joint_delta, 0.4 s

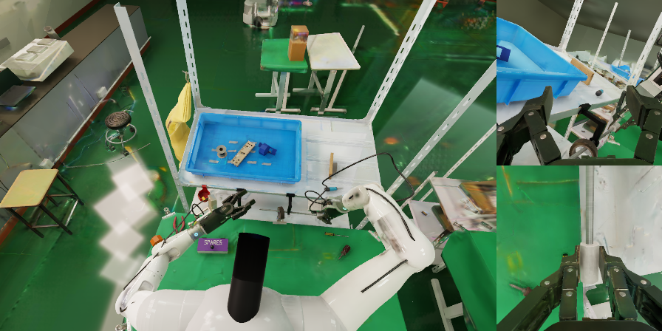R joints 143 -36 -110 74 -77 -71 21, 497 -345 219, 32 10 -94, 95 -6 32, 20. L joints -48 54 27 -76 22 49 7, 493 -6 359, 55 -80 24, -81 -45 37, 78. Camera -117 1 1281, 65 1 -76, 4 -100 3

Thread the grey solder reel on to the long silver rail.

R500500500500500500500480 L304449581510583366406501
